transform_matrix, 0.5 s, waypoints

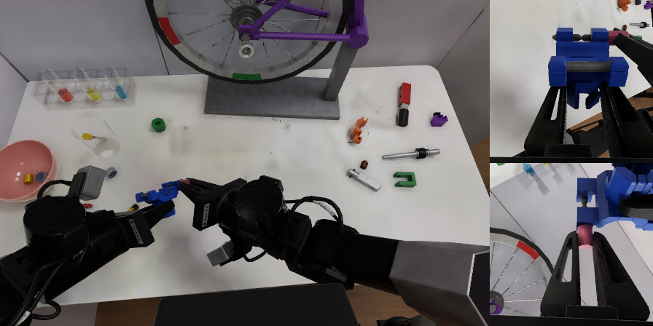R 272 78 220, 57 76 -31, -48 62 62, 12. L 242 126 204, 59 -60 -55, -17 -75 64, 30. Camera 87 -3 696, 42 -3 -91, -7 -100 0
right matrix: -0.661 -0.484 0.574 0.272 0.203 0.620 0.757 0.078 -0.723 0.617 -0.311 0.220; gripper: 0.012
left matrix: 0.792 -0.171 0.586 0.242 0.278 -0.753 -0.596 0.126 0.543 0.635 -0.549 0.204; gripper: 0.030

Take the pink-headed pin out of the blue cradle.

right matrix: -0.660 -0.485 0.574 0.266 0.202 0.622 0.757 0.059 -0.724 0.615 -0.313 0.235; gripper: 0.000
left matrix: 0.789 -0.176 0.589 0.242 0.280 -0.749 -0.600 0.126 0.547 0.638 -0.542 0.202; gripper: 0.000
